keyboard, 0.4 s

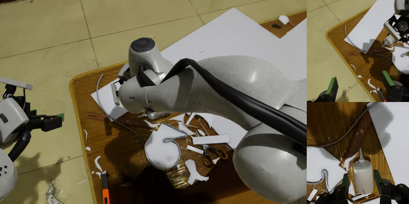R -32 819 465, -1 100 -1, -34 0 94, 54. L -307 616 319, 23 75 62, 97 -12 -20, 88. Camera 936, 0 86 51, 100 0 0

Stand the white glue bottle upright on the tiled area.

R> a1 f26 w7 i8 e1 l21 z33
